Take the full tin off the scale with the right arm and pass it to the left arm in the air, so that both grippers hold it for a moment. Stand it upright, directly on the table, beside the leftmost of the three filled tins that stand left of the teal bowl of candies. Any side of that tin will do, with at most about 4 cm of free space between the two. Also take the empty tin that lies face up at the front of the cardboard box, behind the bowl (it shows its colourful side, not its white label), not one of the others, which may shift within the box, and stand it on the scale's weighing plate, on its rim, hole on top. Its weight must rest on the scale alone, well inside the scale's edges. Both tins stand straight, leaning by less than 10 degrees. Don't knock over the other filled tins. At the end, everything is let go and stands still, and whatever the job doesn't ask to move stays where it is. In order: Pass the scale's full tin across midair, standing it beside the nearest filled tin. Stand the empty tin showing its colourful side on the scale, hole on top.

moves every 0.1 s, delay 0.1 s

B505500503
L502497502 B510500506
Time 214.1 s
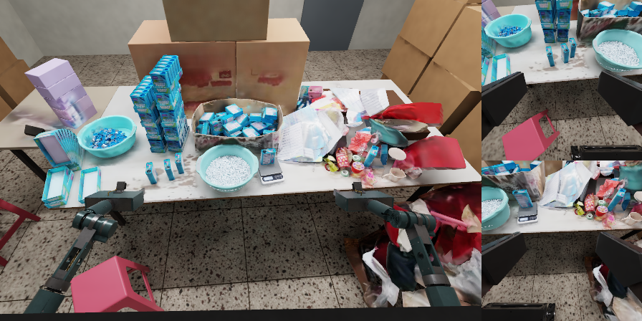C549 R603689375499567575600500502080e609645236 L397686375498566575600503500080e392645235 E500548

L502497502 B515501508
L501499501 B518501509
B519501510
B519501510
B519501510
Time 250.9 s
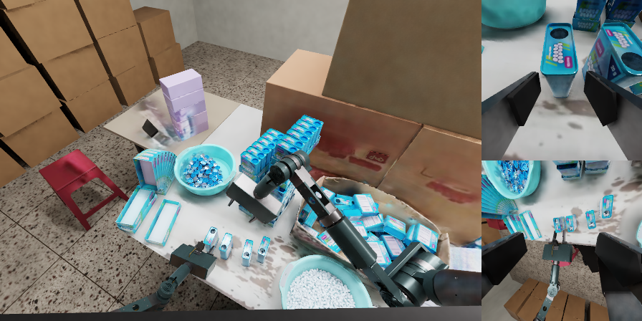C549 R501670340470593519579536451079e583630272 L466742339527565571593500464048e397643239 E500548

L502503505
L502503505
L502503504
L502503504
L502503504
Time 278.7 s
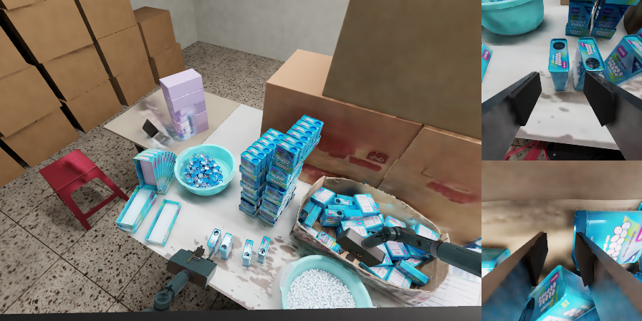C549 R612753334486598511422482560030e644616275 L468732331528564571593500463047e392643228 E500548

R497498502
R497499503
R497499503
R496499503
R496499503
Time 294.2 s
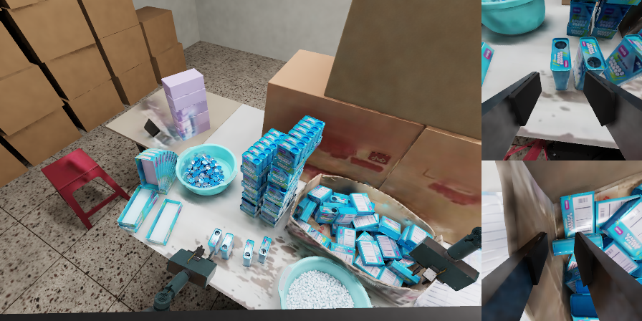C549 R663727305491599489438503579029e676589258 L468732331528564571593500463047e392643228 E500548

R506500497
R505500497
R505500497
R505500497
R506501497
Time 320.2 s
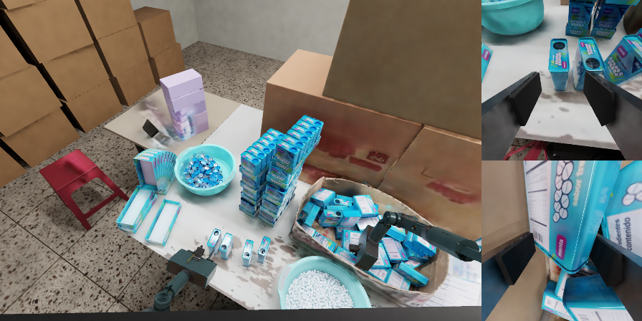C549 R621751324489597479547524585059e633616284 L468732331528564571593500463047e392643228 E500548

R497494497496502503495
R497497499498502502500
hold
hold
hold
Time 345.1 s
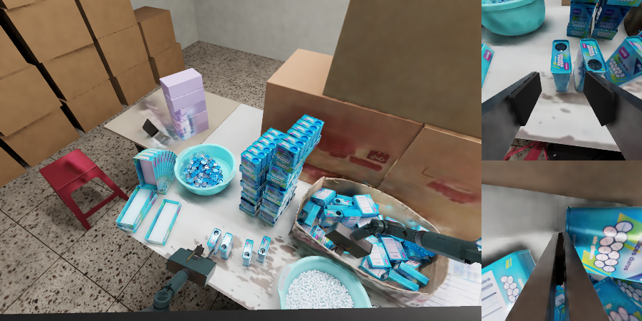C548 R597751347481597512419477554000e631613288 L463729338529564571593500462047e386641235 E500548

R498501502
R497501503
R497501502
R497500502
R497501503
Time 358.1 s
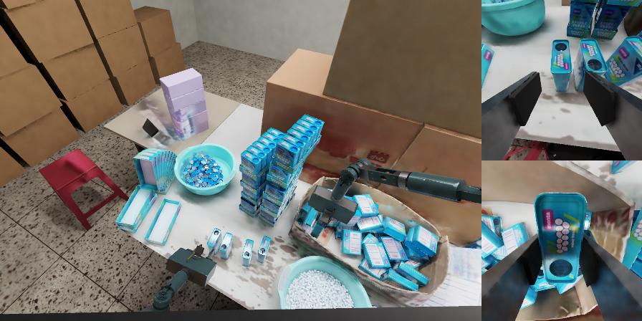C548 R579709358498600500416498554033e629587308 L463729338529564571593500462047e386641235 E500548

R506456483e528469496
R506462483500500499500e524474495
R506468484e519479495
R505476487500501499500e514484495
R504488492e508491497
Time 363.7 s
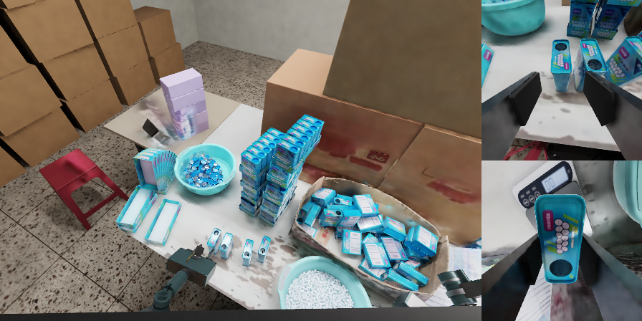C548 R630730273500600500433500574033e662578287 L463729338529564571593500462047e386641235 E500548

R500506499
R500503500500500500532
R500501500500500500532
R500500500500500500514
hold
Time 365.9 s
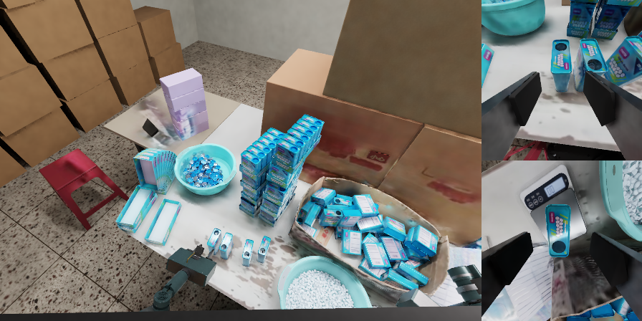C548 R629720273499600500433499574065e665570286 L463729338529564571593500462047e386641235 E500548

hold
hold
hold
hold
hold
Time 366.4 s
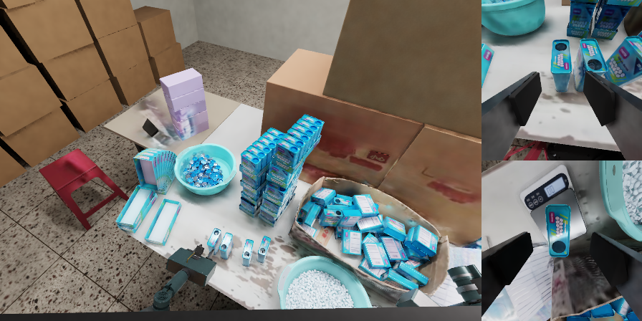C548 R629720273499600500433499574065e665570286 L463729338529564571593500462047e386641235 E500548

hold
hold
hold
hold
hold
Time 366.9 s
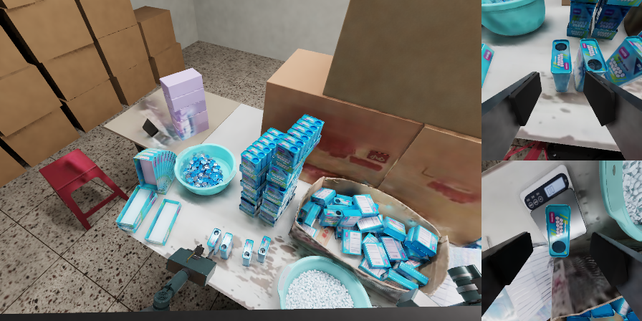C548 R629720273499600500433499574065e665570286 L463729338529564571593500462047e386641235 E500548

done
